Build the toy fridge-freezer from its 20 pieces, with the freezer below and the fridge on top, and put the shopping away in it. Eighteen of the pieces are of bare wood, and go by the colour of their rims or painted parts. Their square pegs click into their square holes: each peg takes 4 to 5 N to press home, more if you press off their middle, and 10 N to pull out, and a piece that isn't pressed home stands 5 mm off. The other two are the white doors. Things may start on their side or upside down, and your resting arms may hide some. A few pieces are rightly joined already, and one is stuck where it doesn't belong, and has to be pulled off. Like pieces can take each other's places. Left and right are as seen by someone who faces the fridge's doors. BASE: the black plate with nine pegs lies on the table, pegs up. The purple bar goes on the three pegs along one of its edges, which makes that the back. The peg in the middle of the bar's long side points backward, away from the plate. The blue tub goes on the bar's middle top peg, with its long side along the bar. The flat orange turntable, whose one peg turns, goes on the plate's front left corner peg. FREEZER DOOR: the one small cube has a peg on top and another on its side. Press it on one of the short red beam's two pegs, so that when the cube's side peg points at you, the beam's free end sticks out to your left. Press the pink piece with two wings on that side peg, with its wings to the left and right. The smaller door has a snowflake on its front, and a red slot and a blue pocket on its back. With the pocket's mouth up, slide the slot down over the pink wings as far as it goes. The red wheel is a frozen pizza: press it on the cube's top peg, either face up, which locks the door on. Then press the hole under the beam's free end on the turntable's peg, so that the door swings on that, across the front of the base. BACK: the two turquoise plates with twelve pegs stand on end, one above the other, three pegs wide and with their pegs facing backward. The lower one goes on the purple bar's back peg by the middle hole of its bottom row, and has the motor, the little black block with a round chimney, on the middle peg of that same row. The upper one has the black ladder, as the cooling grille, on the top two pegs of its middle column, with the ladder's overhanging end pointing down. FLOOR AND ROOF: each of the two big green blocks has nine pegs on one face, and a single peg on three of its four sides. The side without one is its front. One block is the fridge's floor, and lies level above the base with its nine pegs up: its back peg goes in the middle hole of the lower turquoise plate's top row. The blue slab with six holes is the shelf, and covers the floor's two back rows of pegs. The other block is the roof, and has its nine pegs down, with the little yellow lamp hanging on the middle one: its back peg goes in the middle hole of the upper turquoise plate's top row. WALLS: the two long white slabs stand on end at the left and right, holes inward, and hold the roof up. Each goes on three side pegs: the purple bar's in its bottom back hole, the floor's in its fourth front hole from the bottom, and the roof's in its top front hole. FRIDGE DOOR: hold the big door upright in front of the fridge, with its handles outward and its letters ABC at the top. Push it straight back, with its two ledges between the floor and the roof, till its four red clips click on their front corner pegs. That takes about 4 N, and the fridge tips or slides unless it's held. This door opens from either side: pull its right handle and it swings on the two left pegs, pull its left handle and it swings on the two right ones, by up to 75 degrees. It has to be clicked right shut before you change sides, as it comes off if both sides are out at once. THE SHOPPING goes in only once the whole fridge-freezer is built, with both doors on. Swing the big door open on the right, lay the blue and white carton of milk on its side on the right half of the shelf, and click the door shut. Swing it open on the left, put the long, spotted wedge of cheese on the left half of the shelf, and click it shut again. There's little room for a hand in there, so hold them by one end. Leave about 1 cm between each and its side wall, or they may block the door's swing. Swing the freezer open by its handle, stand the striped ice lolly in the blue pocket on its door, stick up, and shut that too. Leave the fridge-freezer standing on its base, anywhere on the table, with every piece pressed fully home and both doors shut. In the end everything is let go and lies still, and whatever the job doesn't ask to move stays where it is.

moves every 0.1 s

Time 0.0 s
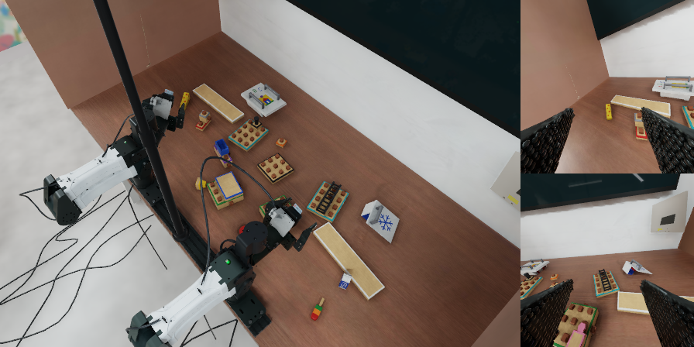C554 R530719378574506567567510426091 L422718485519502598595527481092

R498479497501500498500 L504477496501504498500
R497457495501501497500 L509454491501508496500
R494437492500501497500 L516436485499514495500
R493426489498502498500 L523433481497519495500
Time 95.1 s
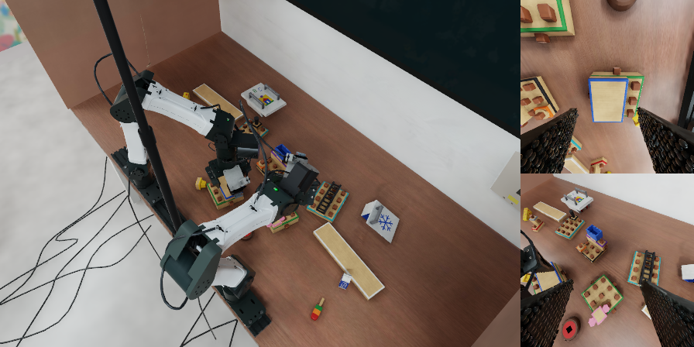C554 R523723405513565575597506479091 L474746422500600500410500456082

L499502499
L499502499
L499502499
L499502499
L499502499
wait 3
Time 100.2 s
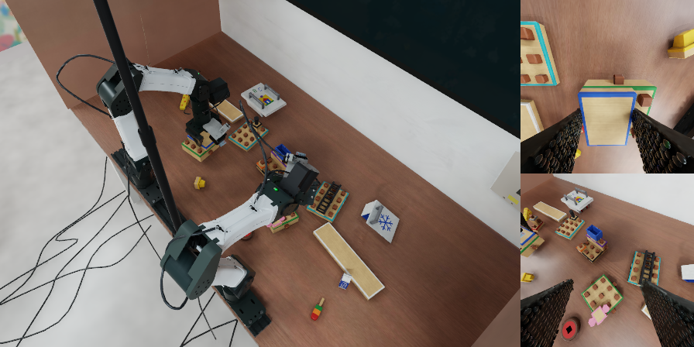C554 R523723405513565575598506479091 L449749469499600497437497422063

L471500526504493498490
L474500521503494498490
L479499518504496498490
L485496515504497498490
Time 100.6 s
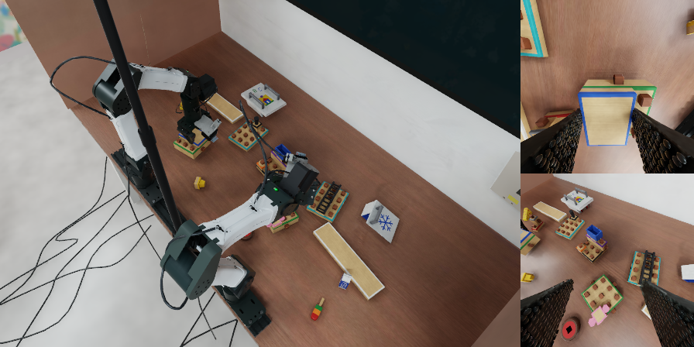C554 R523723405513565575598506479091 L441752475500600497443497418063

L491498511504498499490
L494500509504499499490
L495502508503499499490
L494503507
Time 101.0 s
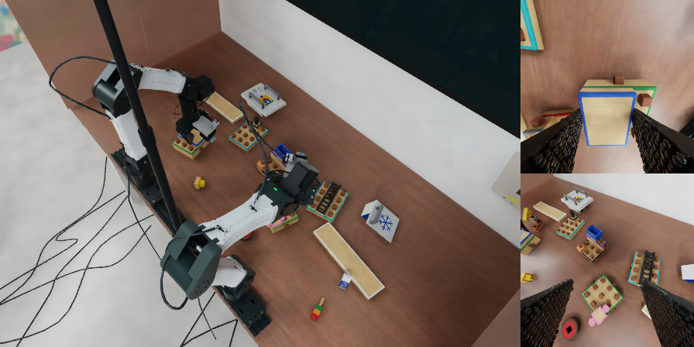C554 R523723405513565575598506479091 L439754476501600498443499418063

L495503506
L495504505501498501490
L494505505
L495504506
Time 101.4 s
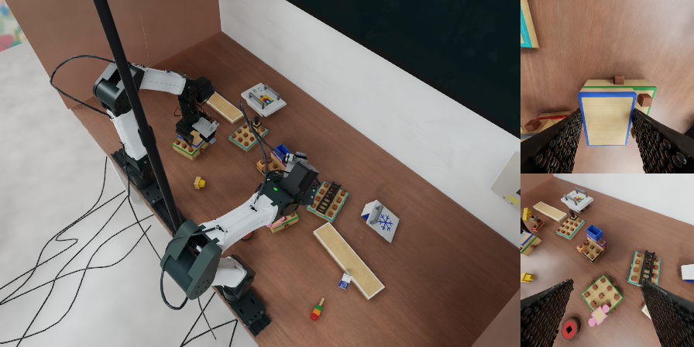C554 R523723405513565575598506479091 L439756476501600498443499418063

L495501505
L495501505
L495501505
L495501505
L495501505
L495501505
L495501505
L495501505
L495494505502498501514
L495488505502498501505
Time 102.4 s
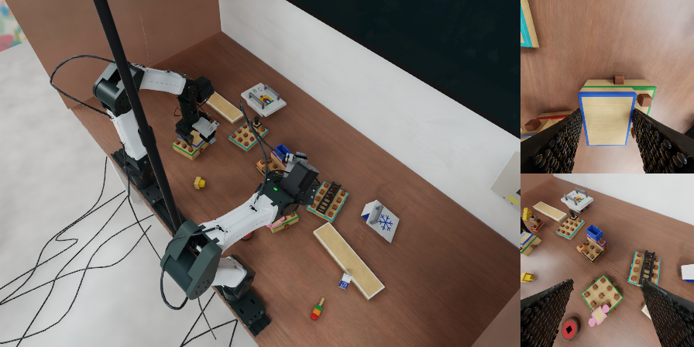C554 R523723405513565575598506479091 L439756476501600498443498418068

L495488505
L498488506
L500488507503499499500
L500488507503499499500
L500488507503499499500
L500488507503499499500
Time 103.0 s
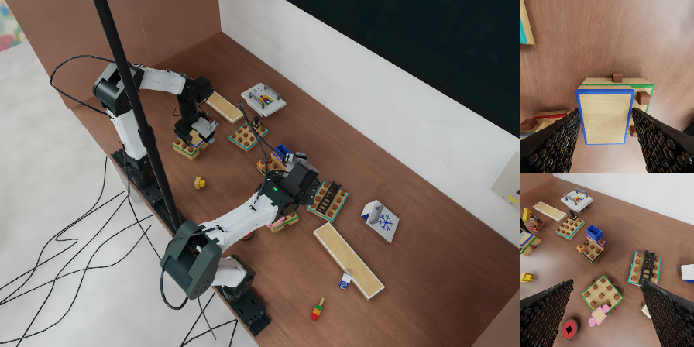C554 R523723405513565575598506479091 L438756476500600497444497417068

L500488507503499499500
L502490507504499499500
L502491507504499499500
L502491507503499499500
L502491507503499499500
L502491507503499499500
L502491507503499499500
L502492507503499499500
L502492507503499499500
L502492507503499499500
L502492507503499499500
L502492507503499499500
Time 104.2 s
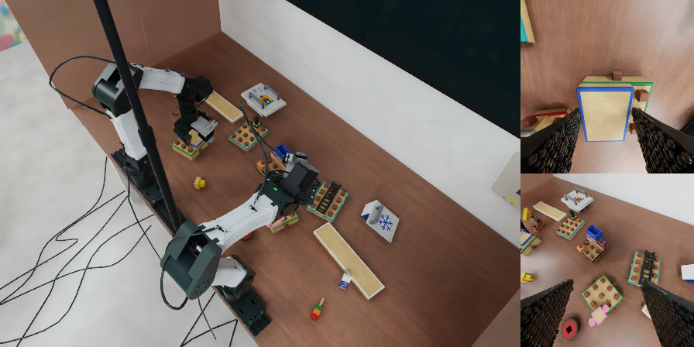C554 R523723405513565575598506479091 L438755476499600496444497417068

L502492507503499499500
L502493506503499499500
L501495503
L500497502
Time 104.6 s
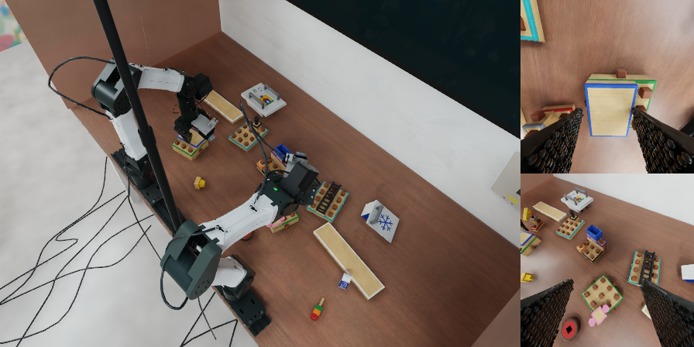C554 R523723405513565575598506479091 L438753478500600499444499417068

L500498501
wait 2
R488510503500493502494 L500490501
R477519506499486503494 L500482500
R475521506499485504500 L502482503
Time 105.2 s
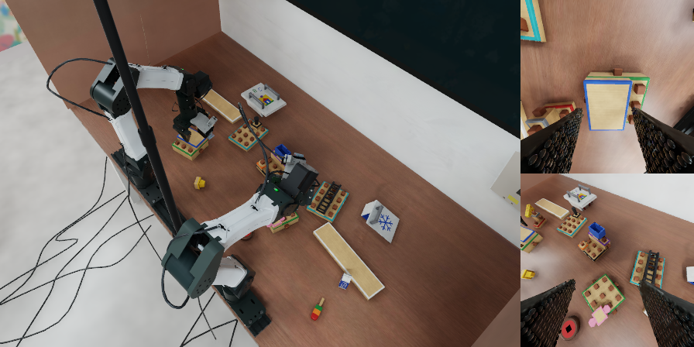C554 R521726406508566574598506484086 L438750477500600498444498417068

R470520508501481504494 L503477503
R467515511504478502494 L501473501
R466515510504477503491 L502464502
R467514509504478503494 L503459504502499498500
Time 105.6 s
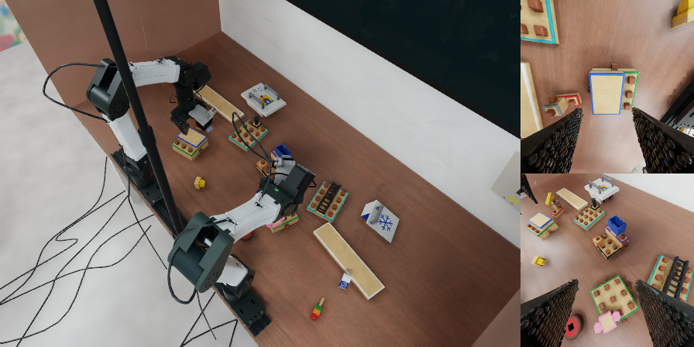C554 R514731409495566575600508500077 L437742477499600498444497417068

R470511508504479502500 L503457504
R476507505503484502500 L503472503
R473509506504482502494 L503487503
R468512508504479503494 L501498500
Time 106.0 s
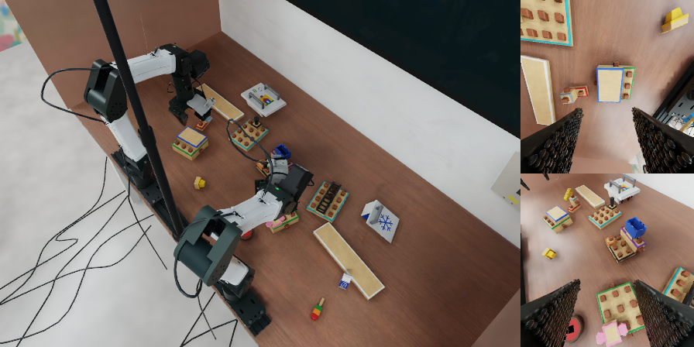C554 R507734412480563575598508519071 L438731478500600500444500417068

R463515511504475503491
R462514512505474503493
R462511513507473502491
R463508513508473502494
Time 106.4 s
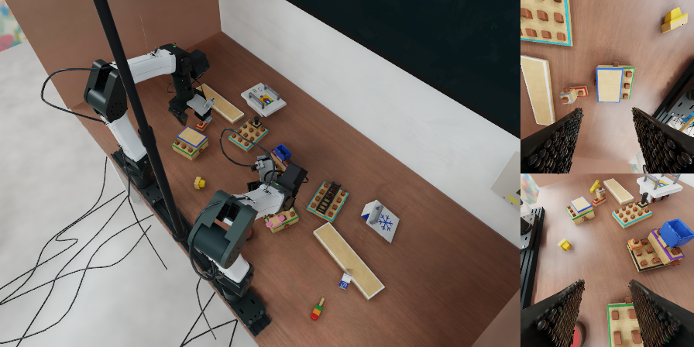C554 R496741416460562568590510543059 L438731478500600500444500417068

R464507513508473502491
R466505515509473502493
R467502518511473501500
R467502518511473502500
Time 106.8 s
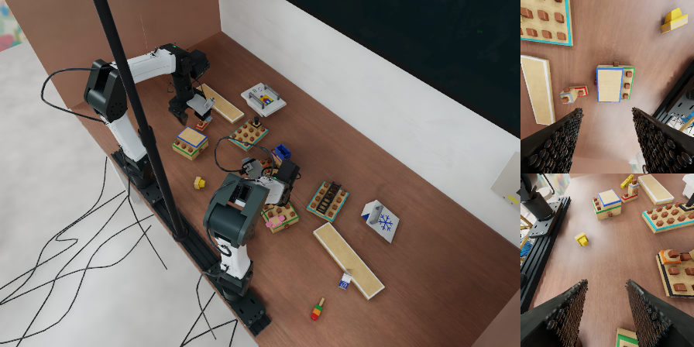C554 R485747419442559556575511565052 L438731478500600500445500417068

R467502517511473502500
R468503517510474502500
R467504516509474503500
R467505515509474503500
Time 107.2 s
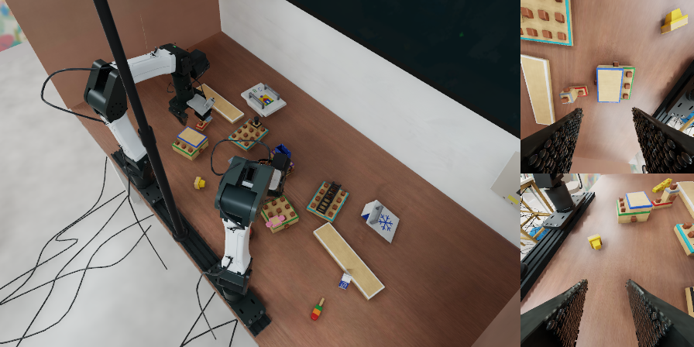C554 R475752423428556541554509583052 L438731478501600500445500417068

R467506515510474504500
R468505515510474504500
R478500512509482503500
R480499512510484503500
